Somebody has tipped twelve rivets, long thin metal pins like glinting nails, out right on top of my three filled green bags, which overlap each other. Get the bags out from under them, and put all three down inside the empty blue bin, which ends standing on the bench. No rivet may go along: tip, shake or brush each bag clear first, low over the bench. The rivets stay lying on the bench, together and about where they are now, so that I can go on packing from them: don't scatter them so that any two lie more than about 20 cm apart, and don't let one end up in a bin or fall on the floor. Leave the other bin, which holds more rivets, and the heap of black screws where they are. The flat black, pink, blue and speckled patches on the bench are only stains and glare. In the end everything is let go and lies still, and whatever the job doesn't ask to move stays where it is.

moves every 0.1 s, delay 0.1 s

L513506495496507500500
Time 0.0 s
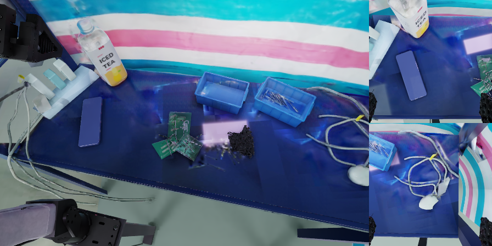C562 R602564288507590544598503478094 L431561324511587547598499478094

L526512490492515500500
L544523485489525501487
L556532480487533502487
L561537481490537503494
L562537486493537503500
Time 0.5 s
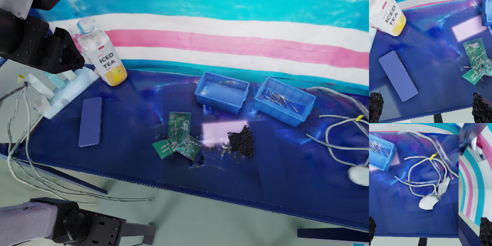C562 R602564288507590544598503478094 L444567321519591536590499456082

L558540488496536503500
L556541490497535502500
L553545489497535503500
L551547490498535503500
L549550490498535504500
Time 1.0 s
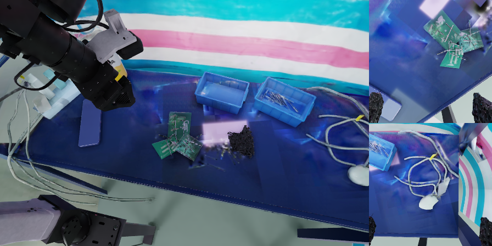C562 R602564288507590544598503478094 L465586314523596516561499421082

L546551491499536505500
L542553493501536506500
L538555494502537508500
L534555495503538509500
L531554497504540509500
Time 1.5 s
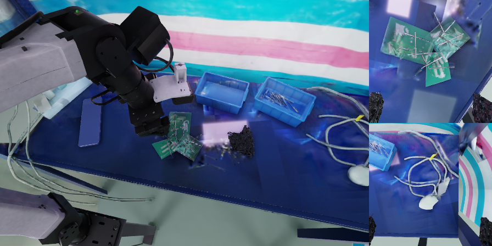C562 R602564288507590544598503478094 L481608309517598502521499402082

L526550497504540509500
L522546496504541510500
L516535497504538509500
L510526498504535508500
L504514499503529506500
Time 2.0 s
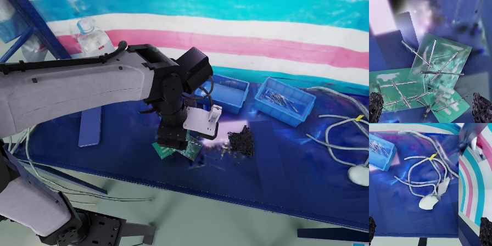C562 R602564288507590544598503478094 L491627307507600499475501403082

L502507499502524504500
L502503499501518503500
L502501498501513502500
L502500498500509502500
L502500498500506502500
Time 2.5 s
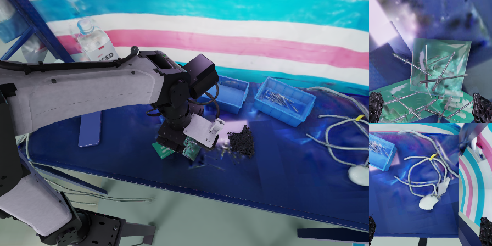C562 R602564288507590544598503478094 L492629307504600501454502411082

L501500497500505502500
L501500497500504502500
L501500498499504502500
L500500498499503502500
L500500498499503502500
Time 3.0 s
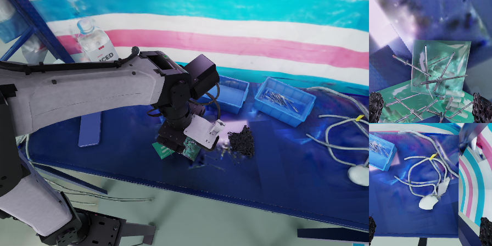C562 R602564288507590544598503478094 L492629307504600501452503412082

L500500498499503502500
L500500498499503502500
L500500498499503502500
L500500498499503502500
L500500498499503502500
L500500498
L500499497
L498499497
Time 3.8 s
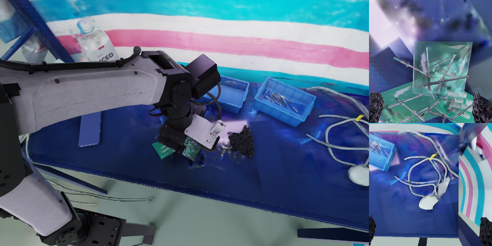C562 R602564288507590544598503478094 L493630307504600501450503413082

L497499497
L497500497
L497500497
L497500497
L497500497
L497500497
L497500497
L497499497
L498500498
L498500498
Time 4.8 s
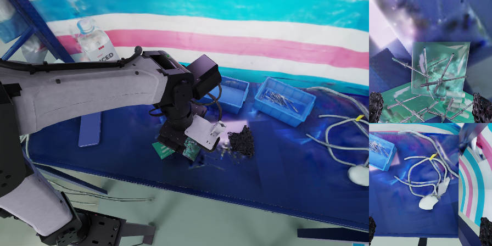C562 R602564288507590544598503478094 L493630307503600501450502414082

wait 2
L498507495499498501500
L498514491499497501500
L498520489499497501500
L497525489499496501500
L499524495500496500500
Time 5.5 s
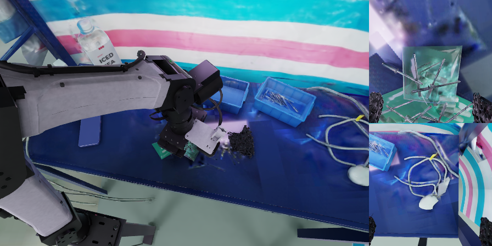C562 R602564288507590544598503478094 L492632304501600499449500414082

L501520499501496499500
L501517502501496498500
L501516501501496498500
L500515501501497498500
L500514500501497498500
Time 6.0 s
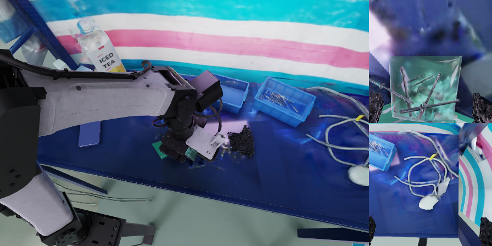C562 R602564288507590544598503478094 L492637303500600499450499414082

L499514500501497499495
L499514500500497499495
L499514500500497499495
L498515499500497499495
L498515499500497499495
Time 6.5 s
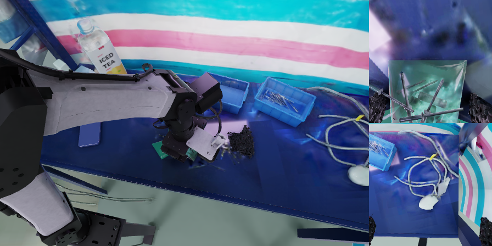C562 R602564288507590544598503478094 L492639303501600500450500414075

L498515498499497499495
L497515498499497500495
L497515497499497500495
L497515498499497500495
L497515498499497500495
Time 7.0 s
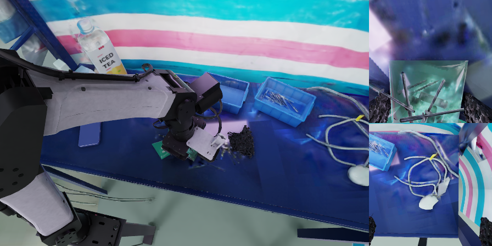C562 R602564288507590544598503478094 L492639304501600500450500414066

L497515498499497500495
L497515498499497500495
L497515498499497500495
L497515498499497500495
L497515498499497500495
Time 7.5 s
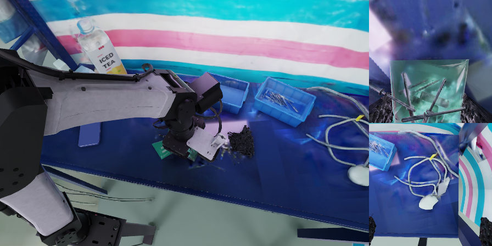C562 R602564288507590544598503478094 L492639304501600500450500414059

L497515498499497500495
L497515498499497500495
L497515498499497500495
L497515498499497500495
L497516498499497500495
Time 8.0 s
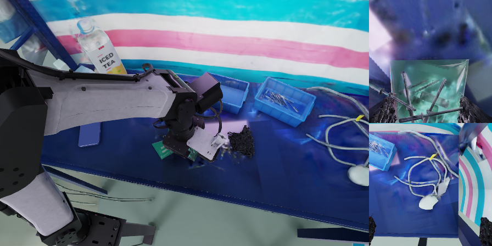C562 R602564288507590544598503478094 L492639304501600500450500414054

L497516498499497500495
L497516498499497500508
L496504497499497500500
L495492496499497500500
L497486498500497499500
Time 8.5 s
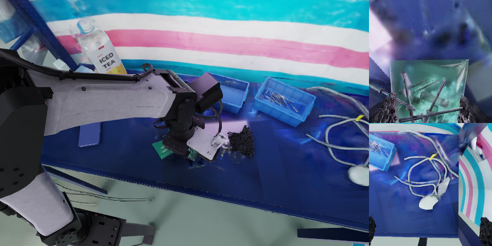C562 R602564288507590544598503478094 L492639304501600500450500414053

L498480499500497498500
L502474496492498493500
L507469495485498487500
L509474492479499484500
L507482490476499484500
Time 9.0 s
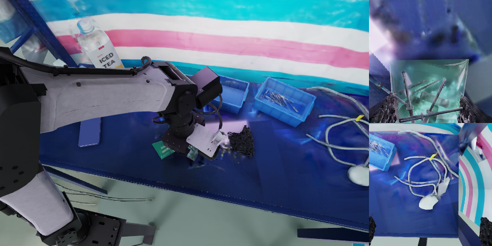C562 R602564288507590544598503478094 L493634304506599491451495413054

L507487486475501483500
L508490484475502482500
L509493486478502478500
L511493490482501475500
L511492491484500473500
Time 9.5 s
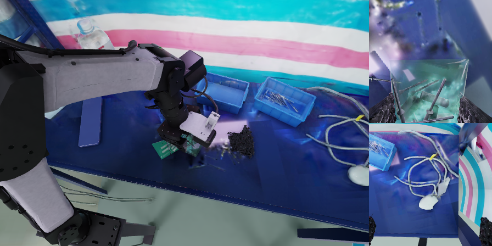C562 R602564288507590544598503478094 L495631303522593471448485416054

L509494490484500473500
L508494492484500472500
L508492495485500471500
L506492494486499474500
L504491492486499477500
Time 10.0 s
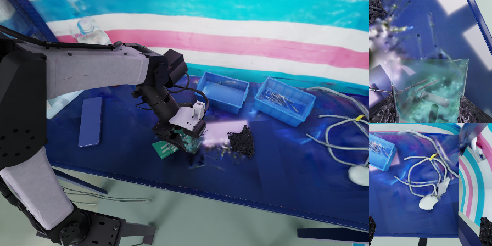C562 R602564288507590544598503478094 L495629302545577456445486418054

L504487491489499482500
L503484490491499488500
L503483495497492494500
L502483500502486499500
L506477506505476502500
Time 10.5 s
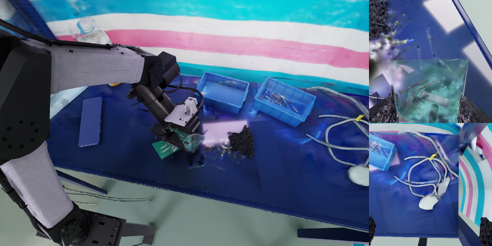C562 R602564288507590544598503478094 L495628301552571453444487418054

L512472515508468505500
L520469527509462506500
L525470537508459507500
L526482545504456509500
L526490550502454511500
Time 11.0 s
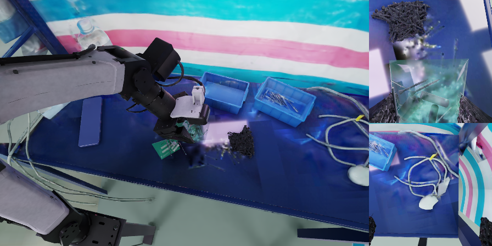C562 R602564288507590544598503478094 L499620306555581479477490403054

L525490552501454513500
L521495550498454516500
L519498549497454516500
L516500547496454516500
L513502544495454516500
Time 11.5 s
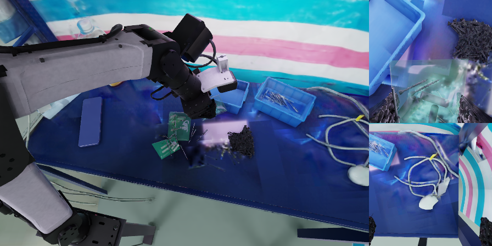C562 R602564288507590544598503478094 L511618326538592506532493406053

L512504541495454515500
L507507535494455515500
L504508530492455515500
L499510520491458514500
L494511513491462513500
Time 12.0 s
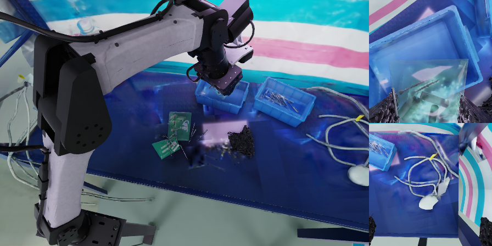C562 R602564288507590544598503478094 L520619341519597514570496429053

L488511502491468511500
L488510498492473510500
L491509498495480506500
L497508502498486503500
L497506501499491502500
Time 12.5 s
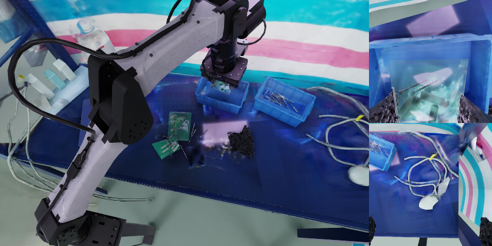C562 R602564288507590544598503478094 L519623343505599509590499456053

L499504503501493501500
L499503503501495501500
L499502503501496501500
L500502503501496501500
L500503503501497500500
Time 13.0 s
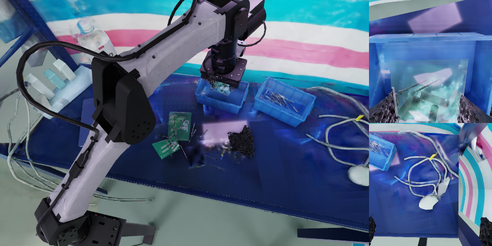C562 R602564288507590544598503478094 L519623344504600509591500458053

L499503502501497501500
L499504502501497501500
L499504502501497501500
L499504502501497501500
L499504502501497500500
L499504503501497500500
L499503503501497500500
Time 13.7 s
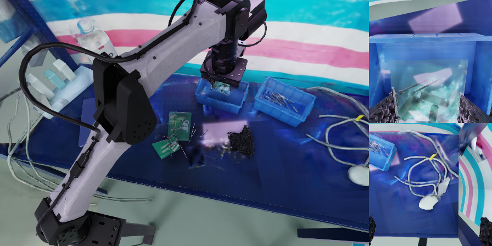C562 R602564288507590544598503478094 L519624343503600508591501459053

L502498505502497499500
L502498505502498499500
L502498505502498499500
L501500504
L500502503
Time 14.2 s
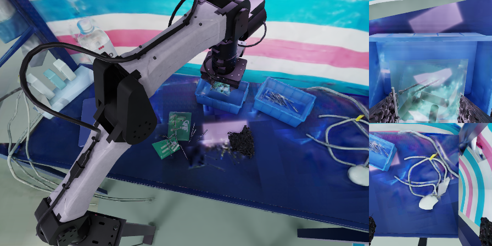C562 R602564288507590544598503478094 L519623344503600509591500459053

L500502503
L500502503
L500502503
L500502503
L500502503
L500502503
L500502503
L499493496508497495500
L498483490514495491500
L494478481520494487500
L506465488528494480500
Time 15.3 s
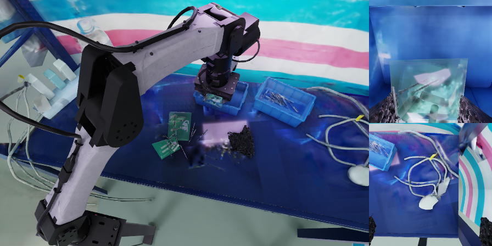C562 R602564288507590544598503478094 L513628336497600507591505460053

L508472493527494480500
L507482494526493481500
L504490493526492482500
L501491490524492483500
L502489489525492482500
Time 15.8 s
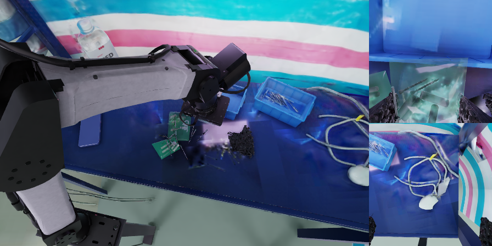C562 R602564288507590544598503478094 L506629320506596529593505463053

L502487490525492480500
L500488489524492481500
L505483500519492483500
L508480504522493483500
L506480504525494484500
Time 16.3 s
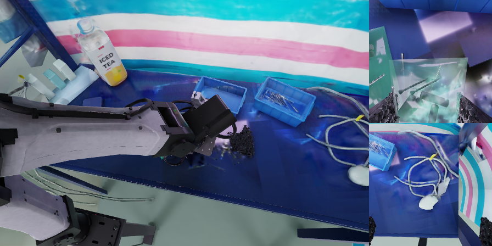C562 R602564288507590544598503478094 L502632311513588546594504466053

L503482501521495486500
L505478506523497488500
L508474512527498489500
L505477510530499491500
L503480508530500493500
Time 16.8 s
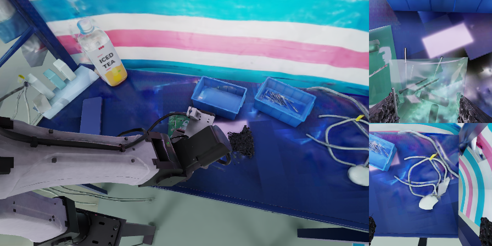C562 R602564288507590544598503478094 L500634307516575564593511465053

L502480510531500494500
L501480511531500494500
L501480510531499495500
L500478508531499494500
L501475508529499493500
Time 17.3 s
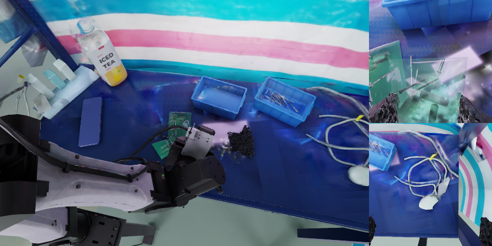C562 R602564288507590544598503478094 L499633306519552583590524464053

L500474507526499492500
L501477507521499494500
L502480506517499496500
L502482505512498495500
L500483504508498495500
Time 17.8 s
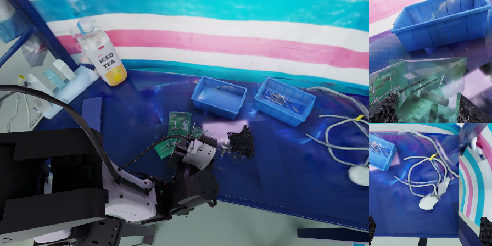C562 R602564288507590544598503478094 L500632307522534591589532467053

L498484503506497494500
L497486502505497494500
L497488502504498494500
L497489502503498494500
L497490502503498494500
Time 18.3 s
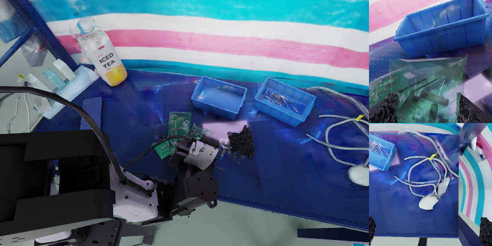C562 R602564288507590544598503478094 L501630307522531593589533468053

L497490502503498494500
L496490502503498494500
L496490502503498494500
L496491502503498494500
L496491502503498494500
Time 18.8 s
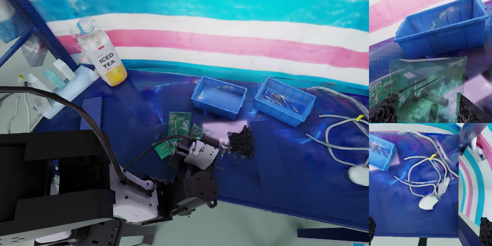C562 R602564288507590544598503478094 L501630308522531593589533468053

L496491502502498495500
L495492502502498495500
L495492502502498495500
L495492502502498495500
L495492502502498495500
L495492502502498495500
L497491502502498495500
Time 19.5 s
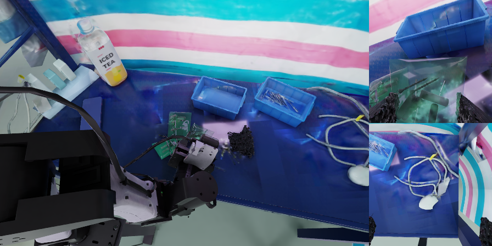C562 R602564288507590544598503478094 L500630307522530593589533468053

L499491502502498495500
L500492502502498496500
L500493502502498496500
L500493502501499496500
L500494501501499497500
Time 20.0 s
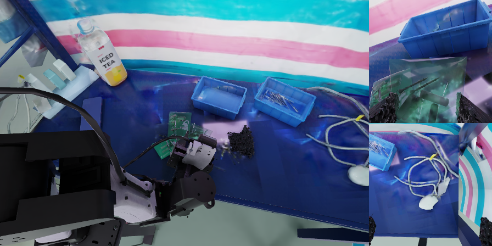C562 R602564288507590544598503478094 L500629308521529593590531470053

L500495501
L500495501
L506488504494500496500
L513480506488501495500
L514474510481501496500
L514476513475501498500
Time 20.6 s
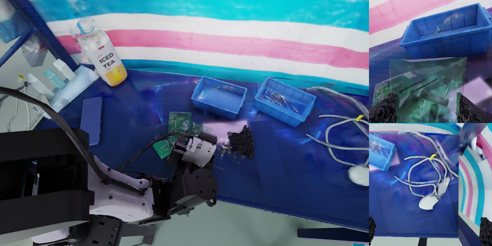C562 R602564288507590544598503478094 L501624309522532592591528469053

L506489513470502504500
L501499510467502509500
L501504508465503510500
L502503507464503509500
L502503508464502508500
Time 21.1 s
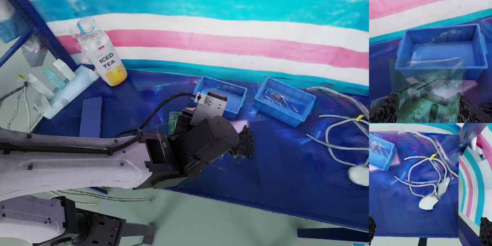C562 R602564288507590544598503478094 L506614318520557580592518465053

L503506507464502508500
L503514506463502509500
L502520504462502510500
L503519504462502510500
L504516504463502509500
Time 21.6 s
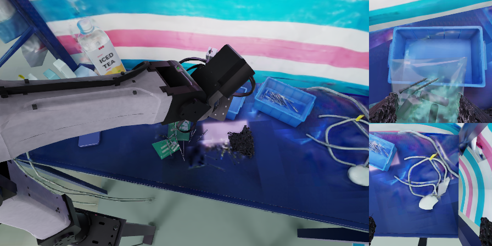C562 R602564288507590544598503478094 L511612328515582556592510461053

L503515503463502507500
L501515501463502507500
L496514493470503506500
L493514490474503506500
L491513488476503507500
